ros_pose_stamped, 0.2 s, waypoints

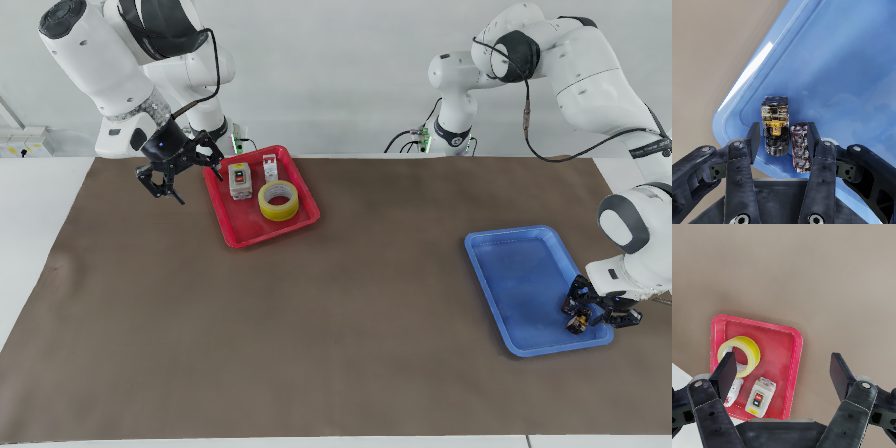R 537 -266 307, 1 27 -96, 51 -83 -23, 82. L 696 566 57, -2 0 -100, -70 -72 1, 48. Camera 1043 -24 889, -59 3 -81, 2 100 2
right_pose: {position: {x: 0.5367, y: -0.2665, z: 0.3069}, orientation: {x: -0.956, y: -0.259, z: -0.041, w: 0.131}}
right_gripper: {position: 0.0816}
left_pose: {position: {x: 0.6960, y: 0.5664, z: 0.0568}, orientation: {x: 0.927, y: -0.375, z: -0.009, w: 0.003}}
left_gripper: {position: 0.0485}

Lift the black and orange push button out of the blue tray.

right_pose: {position: {x: 0.5098, y: -0.1854, z: 0.2662}, orientation: {x: -0.883, y: -0.407, z: -0.130, w: 0.193}}
right_gripper: {position: 0.0779}
left_pose: {position: {x: 0.7038, y: 0.5683, z: 0.0512}, orientation: {x: 0.927, y: -0.376, z: -0.005, w: -0.001}}
left_gripper: {position: 0.0490}
